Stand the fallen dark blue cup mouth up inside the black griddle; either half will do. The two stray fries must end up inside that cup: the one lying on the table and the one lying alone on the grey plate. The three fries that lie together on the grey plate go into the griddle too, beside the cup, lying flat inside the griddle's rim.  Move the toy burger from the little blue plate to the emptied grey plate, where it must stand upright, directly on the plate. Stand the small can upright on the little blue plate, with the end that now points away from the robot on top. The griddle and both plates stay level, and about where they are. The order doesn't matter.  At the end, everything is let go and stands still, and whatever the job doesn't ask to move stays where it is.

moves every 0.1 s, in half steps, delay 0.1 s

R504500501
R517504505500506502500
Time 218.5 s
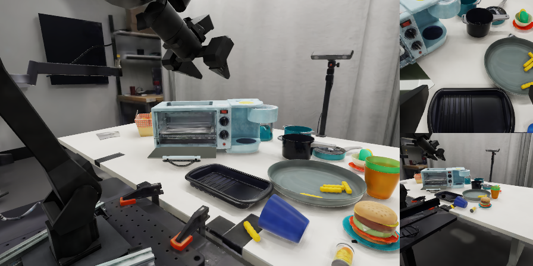C515 R510504393555563555570501428087

R536506511499512504500
R555512516499516506500
R574518519499522506500
R588530521497526509500
R600536521498530510500
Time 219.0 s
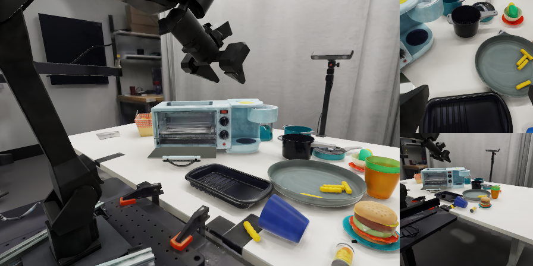C515 R522508396559566546560503420087

R610548519498532510500
R616562516499534508500
R621574511499536508500
R620586505497536509500
R619598498497538509500
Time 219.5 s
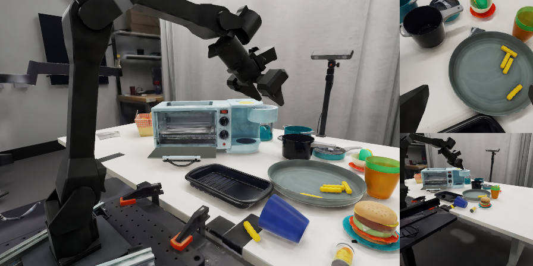C515 R550524400563573527534505406087

R612606493499538506500
R603610486499536506500
R592612480497532505500
R581608475497530505500
R567602473498528502500
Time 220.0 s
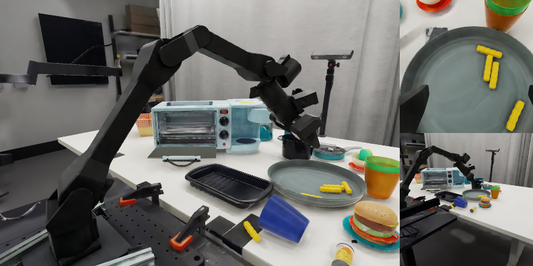C515 R575552397564577505504503400087

R553590474500524502500
R541576475500520500500
R529554481500514500500
R516530487498508500500
R508510497
